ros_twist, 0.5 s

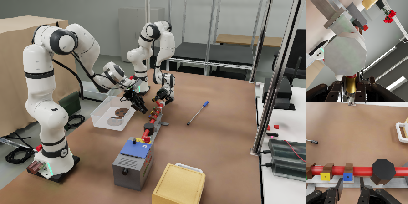R 294 -73 188, 68 2 -73, 8 -100 5, 38. L 291 120 173, -5 -99 13, 76 5 64, 21. Camera 767 -1175 890, -31 83 -47, 94 35 0

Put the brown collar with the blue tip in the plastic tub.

right_twist: {linear: {x: -0.010, y: 0.014, z: -0.002}, angular: {x: 0.07, y: -0.02, z: -0.03}}
right_gripper: {position: 0.038}
left_twist: {linear: {x: 0.000, y: 0.000, z: 0.000}, angular: {x: 0.00, y: 0.00, z: 0.00}}
left_gripper: {position: 0.000}
